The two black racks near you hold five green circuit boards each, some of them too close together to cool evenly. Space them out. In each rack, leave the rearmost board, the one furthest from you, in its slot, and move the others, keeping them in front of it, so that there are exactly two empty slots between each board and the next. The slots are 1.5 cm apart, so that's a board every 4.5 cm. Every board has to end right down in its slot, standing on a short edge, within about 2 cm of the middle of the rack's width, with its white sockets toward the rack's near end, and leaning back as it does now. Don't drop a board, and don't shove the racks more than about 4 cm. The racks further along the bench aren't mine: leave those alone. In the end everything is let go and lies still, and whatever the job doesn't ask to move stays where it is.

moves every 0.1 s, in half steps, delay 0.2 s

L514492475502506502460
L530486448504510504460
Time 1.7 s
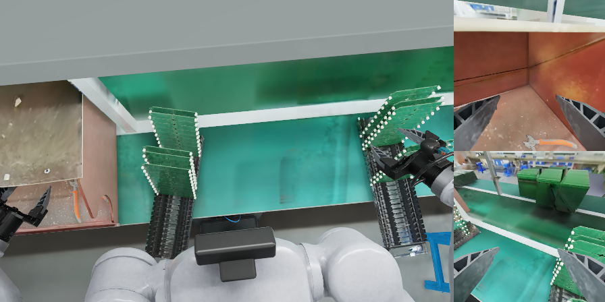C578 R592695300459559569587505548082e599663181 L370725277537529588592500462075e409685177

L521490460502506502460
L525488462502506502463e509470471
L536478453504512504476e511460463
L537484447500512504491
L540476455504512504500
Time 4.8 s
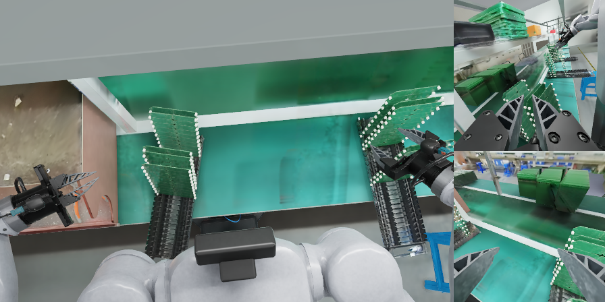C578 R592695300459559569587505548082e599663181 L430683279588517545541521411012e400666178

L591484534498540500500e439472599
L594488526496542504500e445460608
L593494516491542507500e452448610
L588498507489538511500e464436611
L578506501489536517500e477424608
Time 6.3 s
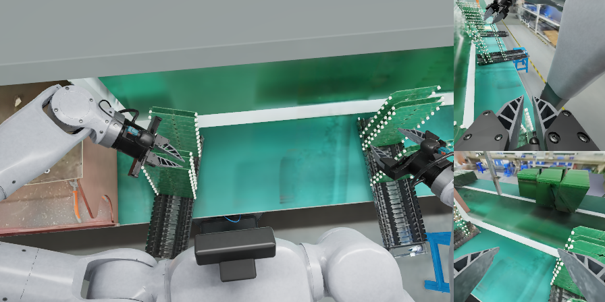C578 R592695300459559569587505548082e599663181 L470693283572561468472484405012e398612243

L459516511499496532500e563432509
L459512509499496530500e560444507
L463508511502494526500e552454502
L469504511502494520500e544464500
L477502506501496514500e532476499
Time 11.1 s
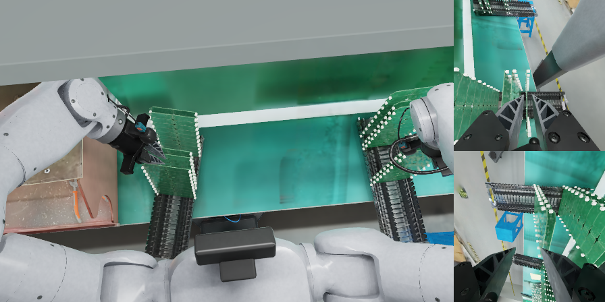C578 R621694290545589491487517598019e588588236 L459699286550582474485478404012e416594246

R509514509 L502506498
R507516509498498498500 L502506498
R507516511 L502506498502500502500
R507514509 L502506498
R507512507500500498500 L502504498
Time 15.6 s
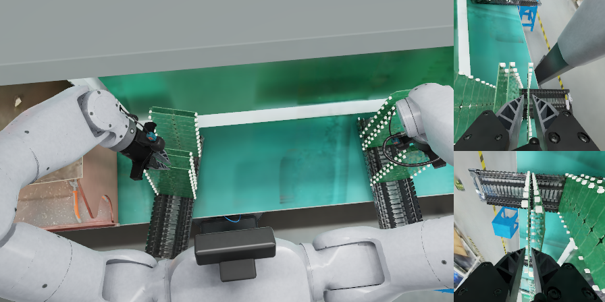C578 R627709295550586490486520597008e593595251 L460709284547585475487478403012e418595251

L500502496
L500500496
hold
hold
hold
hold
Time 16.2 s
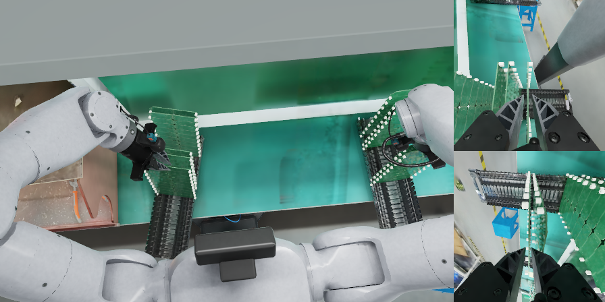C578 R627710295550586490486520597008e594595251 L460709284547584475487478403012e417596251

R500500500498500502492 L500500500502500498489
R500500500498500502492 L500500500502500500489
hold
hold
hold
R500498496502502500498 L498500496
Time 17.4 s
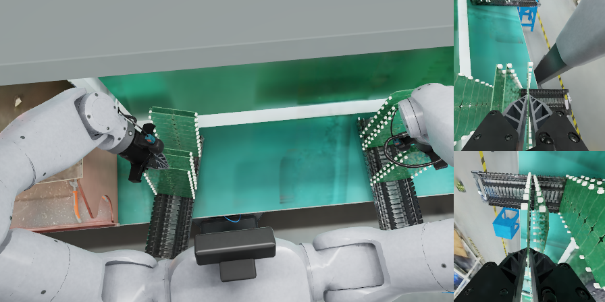C578 R627707294550586490487520597002e593594249 L460706283547585476487480403002e417594248

R502494496 L499496488
R503498494 L499498488
R503498494 L499500488
R502498496 L499500490
L499500492
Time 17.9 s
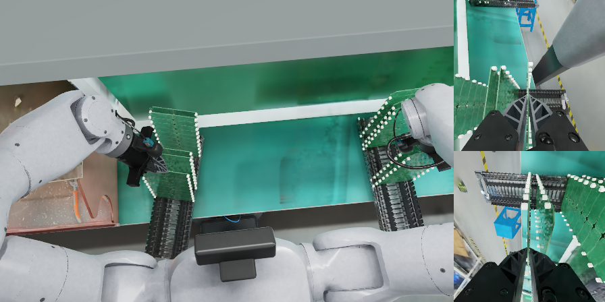C578 R627705292550586489487520597002e592593247 L460705280547585476487479403002e417592245

R502498498 L499500492
R502498498 L499500492
R502498498 L501500494
R504496500 L501500494
R504496498 L499500494
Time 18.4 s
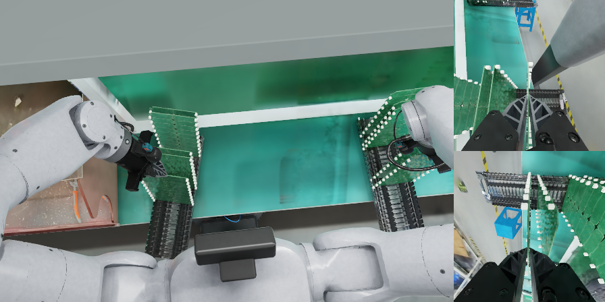C578 R627705291549586489487520597002e592592247 L459705278547585476487479403002e417592243

L499498494
L500498496
R502500500 L500502496
R502502498 L500504496
R500504496 L500506496
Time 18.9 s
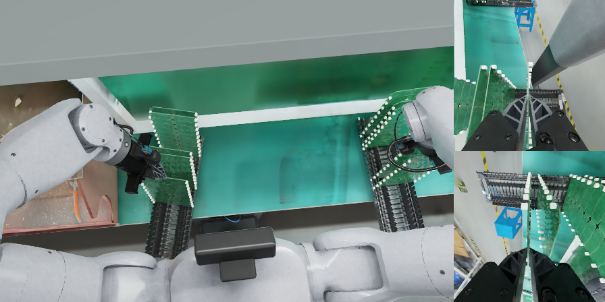C578 R627705291550586489487519597002e592592246 L459705276547585476487480403002e417592242

R500504498 L500504496
R502504498 L500504498
R502504498
R500504500 L500502500
L502502500
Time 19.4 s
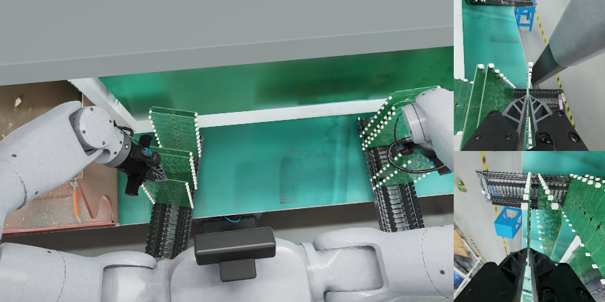C578 R627706291550586490487519597002e592592246 L459706275547585476487479403002e416592242

R500504500 L502502500
L500502500
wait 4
R500502500 L500502500
R500504500 L500504500
hold
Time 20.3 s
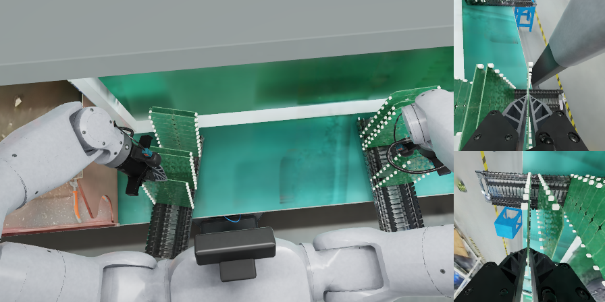C578 R627706291550586490487519597002e592593247 L459706276547585476487480403002e416592242

R500502500 L500504500
R500502502
R500504502
L500502502
R500502500 L500504502
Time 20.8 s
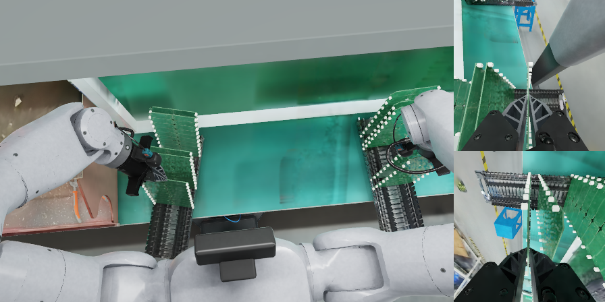C578 R627707291550586490487519597002e592593247 L459707275547585476487480403002e416592243

R500502500 L500504500
R500504500 L500504500
R500506500
R500506500 L500502500
hold
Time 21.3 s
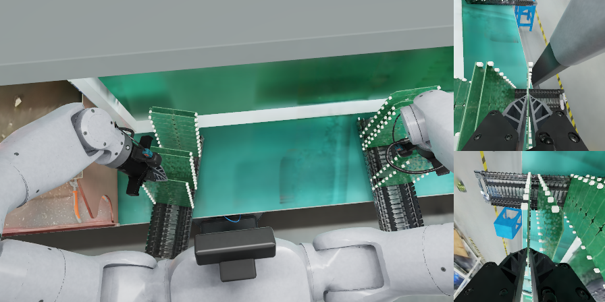C578 R627708291550586490487519597002e593593247 L459708276547585476487480403002e416593244

hold
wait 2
R500502500 L502504500
R500506500 L502506500
R500508500 L500506498
R500508500 L500506498
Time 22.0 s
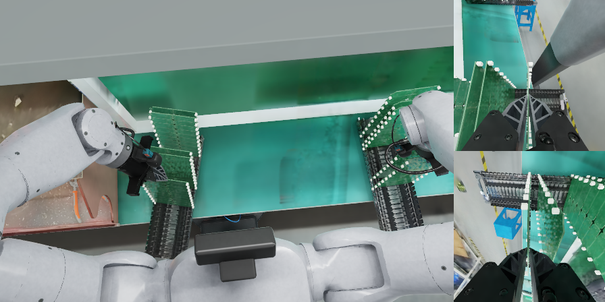C578 R627709291550586490487519597002e593594248 L459708276547585476487480403002e416593244

R500506500 L500508500
R500504498 L500506500
R500504498
hold
hold
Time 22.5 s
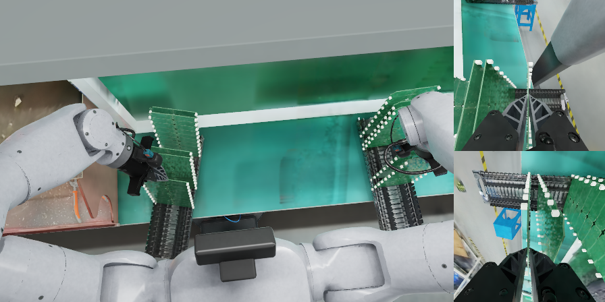C578 R627710291550586490487519597002e594594249 L459709276547585476487480403002e416594245

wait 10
R498502498500500500514 L500502498500500500514
R498502498500500500509 L500502498500500500508
R498502498500500500505
hold
hold
hold
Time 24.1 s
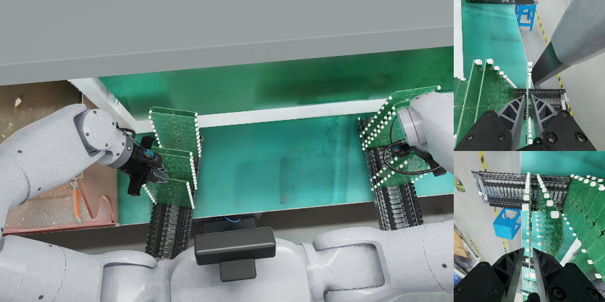C578 R627710291550586490487519597011e593594248 L459710276547585476487480403009e416593245

hold
R500488502 L500488502
R499476506498498500500 L499478506498500500500
R499478508 L499480508
R499478510 L499480512
R499474508 L499476510
R501474514 L499478514
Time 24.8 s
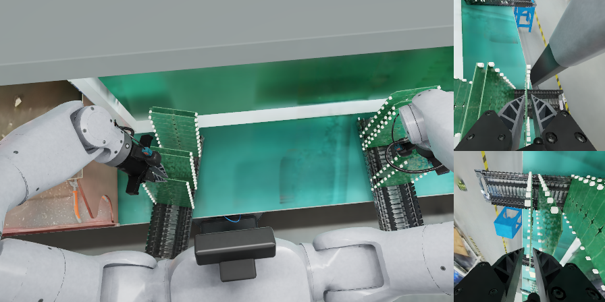C578 R627707291550586489486521597011e592593248 L459706276548584475487478403009e416593243

R501480516 L501484516
R499490512 L501490512
R499494506 L499496506
R498496502
hold
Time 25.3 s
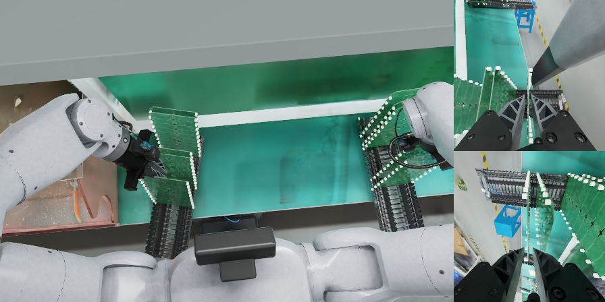C578 R627703293550586490486520597011e591592247 L459703278548584475487479403009e417592243

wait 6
R499500506 L503500512
R501502510 L504500524
R501502512 L502502528
R501504510 L502502528
R501504508 L502502520
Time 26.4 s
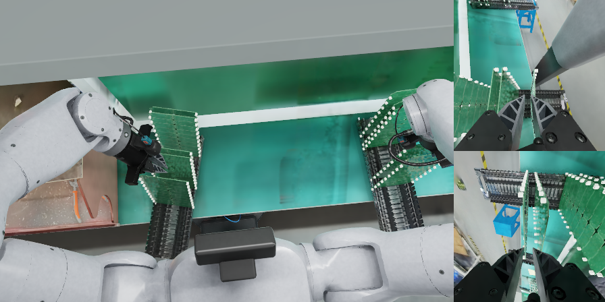C578 R627703295550586490486520597011e591592247 L459702282547585475487479403009e417592245

R499504508 L502502518
R499502508 L502502520
R501502508 L502502522
R501504508 L502504520
R501504508 L502504518
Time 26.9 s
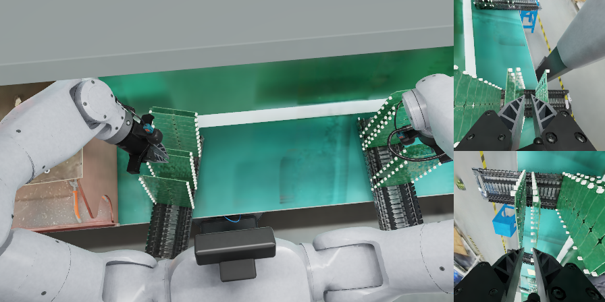C578 R627703298550586490486520597011e591593249 L460703289547585476487479403009e418594250

R499504506 L501502514
R500502504 L501502510
R502508502 L501506506
R502512504 L500510504
R502512504 L500510504
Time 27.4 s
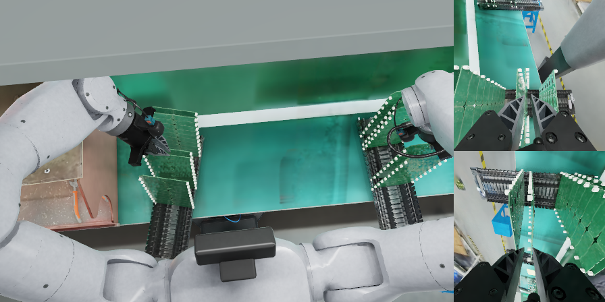C578 R627703299550586490486520597011e592593251 L461703291547585475487479403009e419595252

R502512502 L500510502
R502512500 L500512500
R500510498 L498512498
R500510498 L498510498
R502510498 L498508496
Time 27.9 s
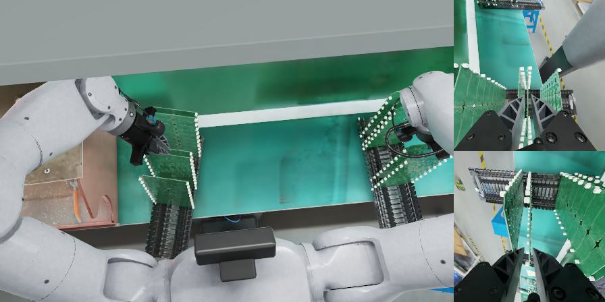C578 R627706299550586490486520597011e593595252 L461705292547585475487479403009e419596254

R502510498 L498508496
R502510498 L498510496
R502510498 L498510496
R500510498 L499510494
R500510496 L501510494
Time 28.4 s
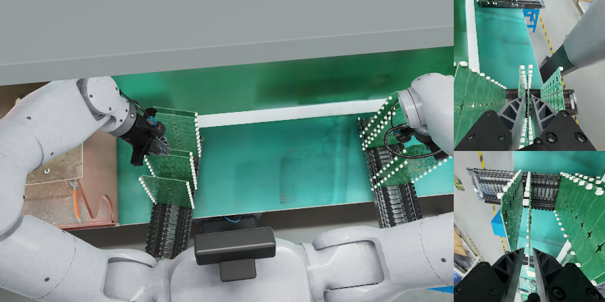C578 R627708299550586490486520597011e593595253 L460707292547585476487479403009e419597255

R500510498 L501510494
R502510498 L498510496
R502506498 L498508496
R502506498 L498506496
R502506498 L498506496
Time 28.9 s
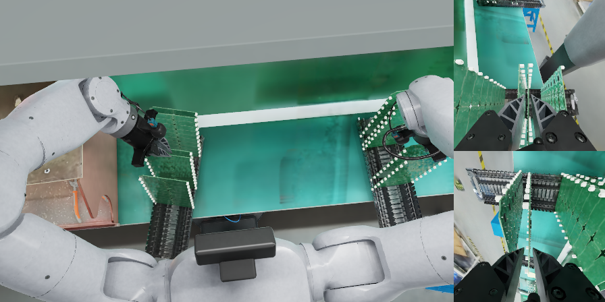C578 R627709299550586490486520597011e594596254 L461708292547585476487479403009e419597255

R502506498 L498506496
R502504498 L498504496
R502504498 L498504496
L500504496
L500504496
hold
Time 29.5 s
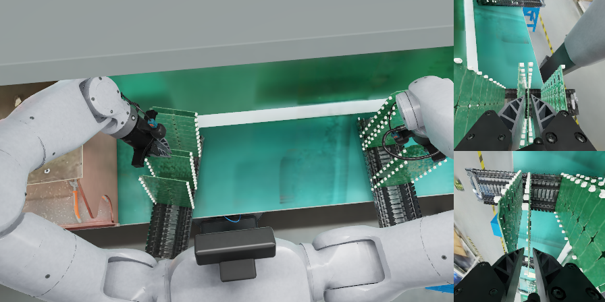C578 R627710299550586490486520597011e594596254 L460709291547585475487479403009e419597256

hold
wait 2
R500500500500500500489 L500500500500498498492
R500500500500500500489 L500500500500498498492
hold
hold
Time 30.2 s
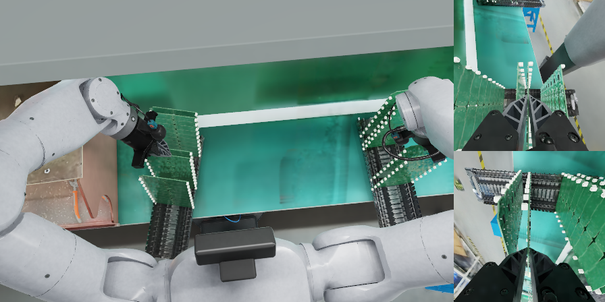C578 R627710298550586490486520597002e594596254 L460709291548584476487479403002e418597255

hold
R500498496 L500498498
R501498494502500500498 L499498494502500500499
R500488496 L500488496
R500476498 L500476500
R500472502 L500474500
R499476506 L500478498
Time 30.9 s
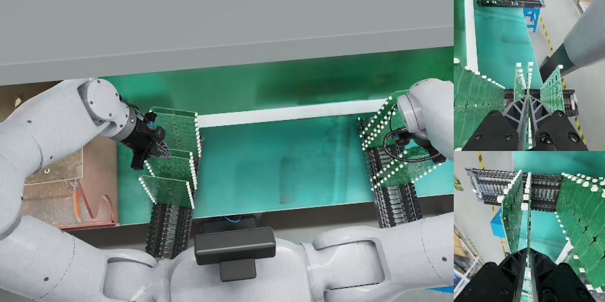C578 R627708298550586490486519597002e594595252 L460707290548585476487480403002e418596254

R499486510 L501488494
R499492512 L499496494
R497496510 L499498494
R497498508 L499498494
R499498508 L499498494
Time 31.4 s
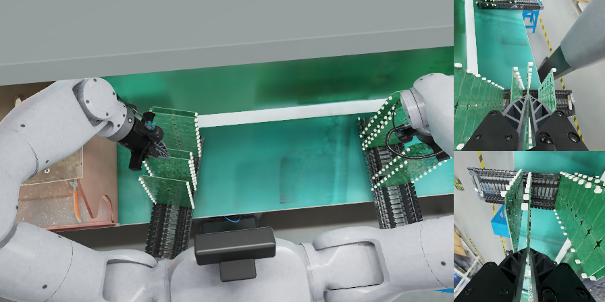C578 R627705299550586490486519597002e592594251 L460705289548584476487480403002e418595251

R499498508 L499500494
R497498508 L499500494
R497498506
R497500506 L498500498
R497504506 L498502498
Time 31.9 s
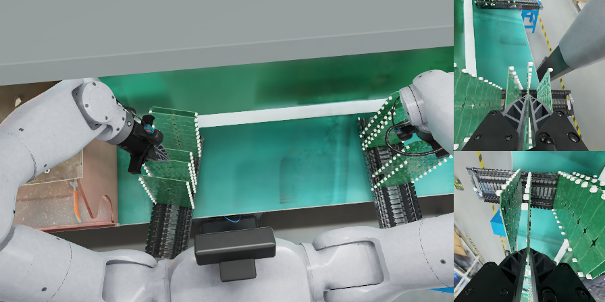C578 R627705300550586491486519597002e592595253 L460705287548584476487480403002e418595250

R497504506 L500504498
R500502504
L500502500
R500502502 L500504500
hold
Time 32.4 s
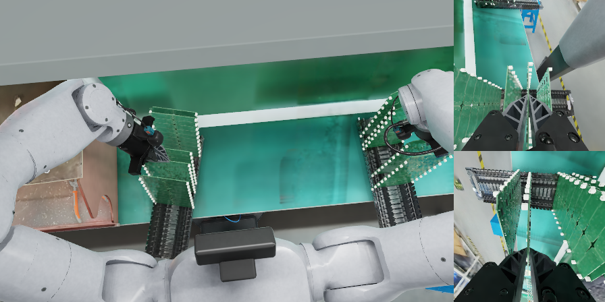C578 R627706301550586490486519597002e593595253 L460705287548585476487480403002e418595250

hold
R500500504 L500500500
L500502500
hold
hold
hold
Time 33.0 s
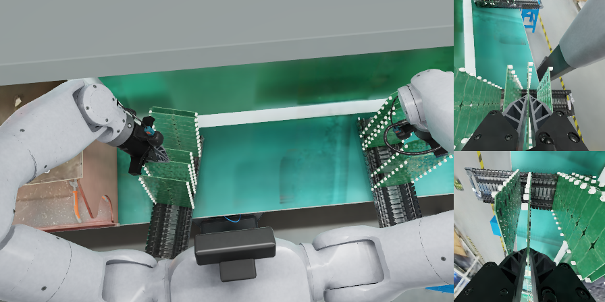C578 R627707301550586490486519597002e593596254 L460706287548585476487480403002e418595250

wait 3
R500502500
R500504500 L500500500
R500504500 L500502500
R500504500
L500502498
R500502500 L500502500
R500502500 L498504500
R500504500 L498504500
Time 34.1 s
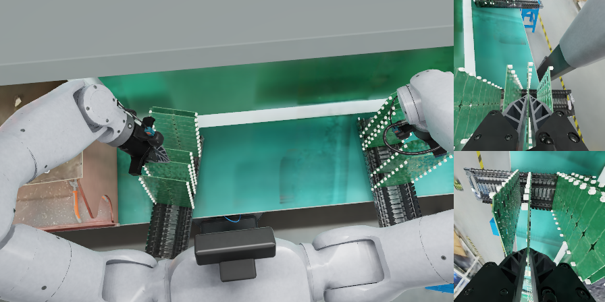C578 R627707301550586490486519597002e593596254 L460706287548585476487480403002e418595251

R500506500 L500504500
R500506500 L500506500
L498504500
hold
hold
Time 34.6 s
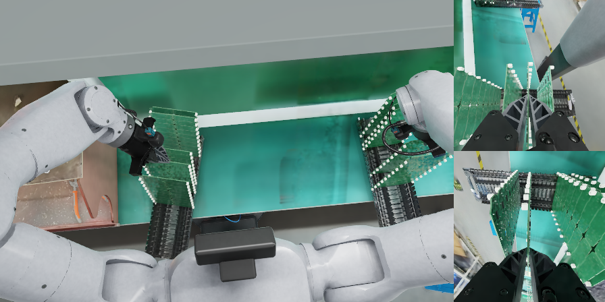C578 R627708301550586490486519597002e593596255 L460707287548585476487480403002e417595251

hold
R500502500 L498504500
R500504500 L498506500
R500506500 L500508500
R500506500 L500508500
R500506500 L500506500
R500506498 L500506500
R500504498
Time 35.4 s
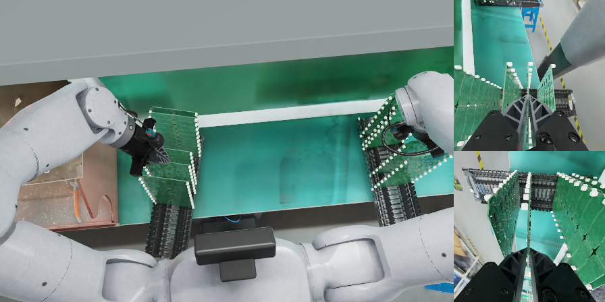C578 R627710301550586491486519597002e594597255 L460709287548585476487480403002e417596252

hold
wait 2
R500502500500500500514 L498502500500500500514
R500502500500500500507 L498502500500500500510
L500500500500500500505
hold
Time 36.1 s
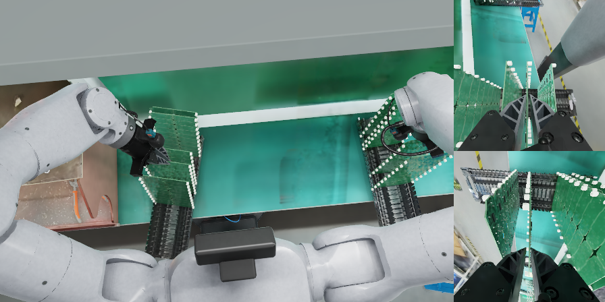C578 R627710301550586491486519597010e594597255 L460710287548584476487480403012e417596252

hold
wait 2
R500488504 L502488504
R499478508498500500500 L501478510498500502500
R499478510 L501482510
R499478510 L501482508
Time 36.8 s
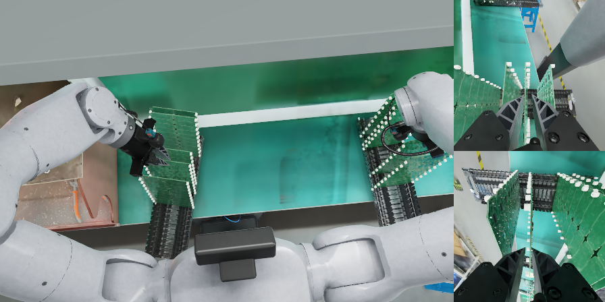C578 R627708301550586490486520597008e593597255 L460708287548584475487479403011e418596252

R499474508 L501476506
R498478518500500496500 L499484510503504514500
R496488528503498494500 L497494512504506528500
R496494528501498492500 L501496510505508535500
R496494528501498490500 L501498508505510535500
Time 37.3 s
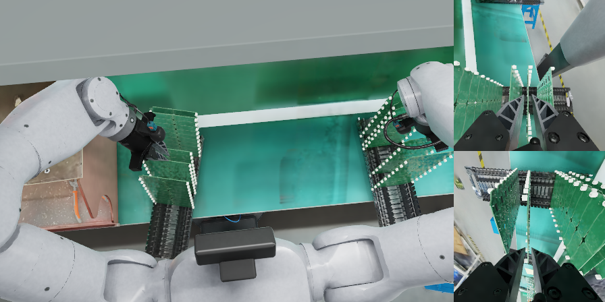C578 R626704305552585490486520597008e591596256 L459704289538589476488479403011e423592251

R496496528501498490500 L501498506505510535500
R496496526501498492500 L499500506505508535500
R496494526501498492500 L499500506503510534500
R496494526501498492500 L499500506503510532500
R496498518 L501498506502506520500
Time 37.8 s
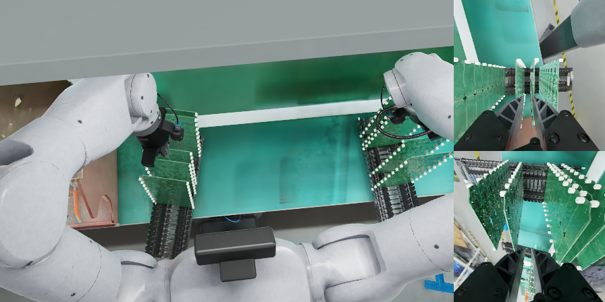C578 R625703313559580493486520597008e588597263 L459704292504598478487479403011e441587252

R497500516501500494500 L501498506502504518500
R498500518501500492500 L499498508504504522500
R496500518 L503498506502506520500
R497500516500500496500 L501498506502506520500
R497500516501500494500 L499500506502504520500
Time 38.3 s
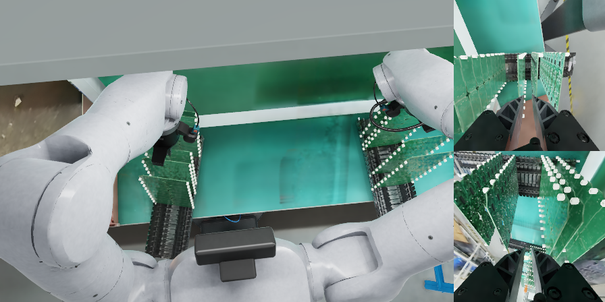C578 R625703317563578493486520597008e586598267 L459704293486597481487479403011e452586254

R497500514 L502500504502504518500
R497500512500498496500 L502500504501504516500
R499500512 L502500502501504514500
R497500512500498496500 L502500504501504512500
R497498512 L502500504501504512500
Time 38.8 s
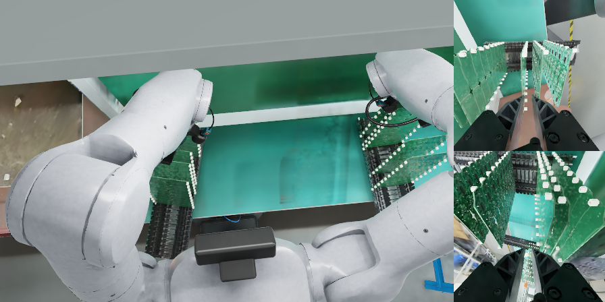C578 R624703320566575494486520597008e584599270 L458704294471594483487479403011e461587254

R499498510500500496500 L500500504501502512500
R499498510 L500500502501502510500e499506510
R497500508 L500500502501502510500e493504511
R497500506500498498500 L506502501
R497500506 L504500500499502506500
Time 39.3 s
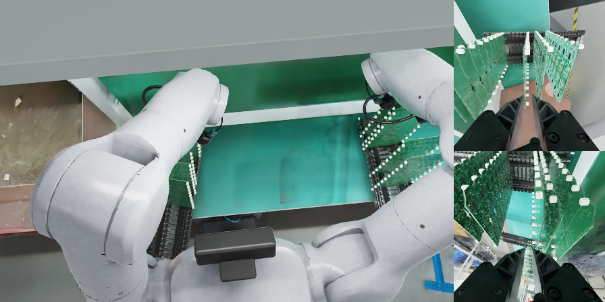C578 R624703322567574495486520597008e583600272 L458703295461591486488479403011e465588256

R497500508 L500500502501504508500
R499498510500500496500 L500500502501504508500e497506510
R499498508 L500500502501502508500e493506513
R497500508 L504502500499502506500
R497500508500500498500 L502500502499502508500
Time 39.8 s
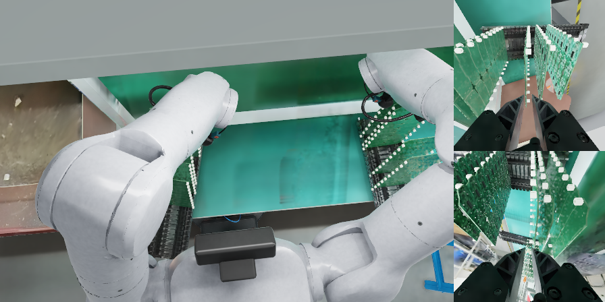C578 R624703323569572495486520597008e582600274 L458703296455588487487479403011e466589257

R497500508 L502500502501502510500
R497498508500500498500 L502500502501502510500e497508514
R497498506 L502500502499502506500e483508517
L506504499
hold
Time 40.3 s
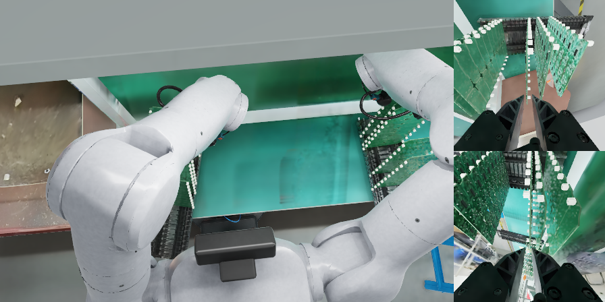C578 R623704325570571495486520597008e581601275 L458703296448585489487479403011e467590259

hold
hold
R500504500 L500504500
R500510498 L500510498
R500512498 L500512498
R500512496 L500510496e483506513
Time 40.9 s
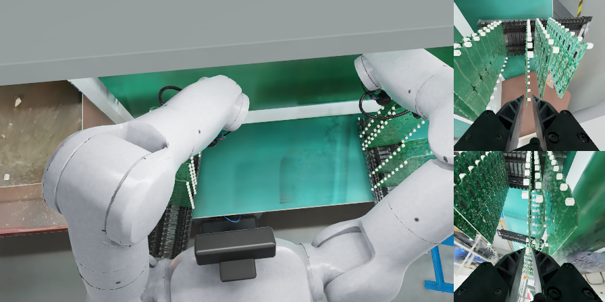C578 R624704325570571495486520597008e581601276 L458704296448585489487479403011e465591261

R500512496 L498510496e481506514
R500510496 L501510494
R500510498 L500508496
R500508498 L500508496
R500508498 L500508496
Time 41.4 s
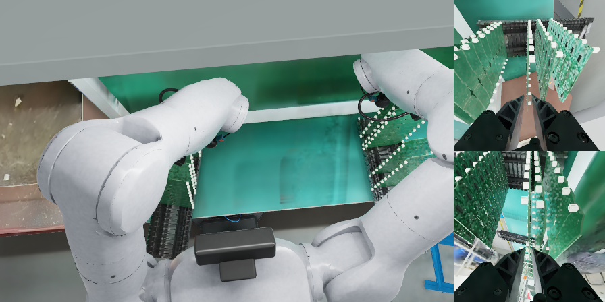C578 R624706325570571495487520597008e581602277 L458706296449585488487479403011e463592263

R500508498 L500508496
R498510498 L498508496e487504509
R498510498 L498508496e487506509
R500510498 L500508496
R500508498 L500508498
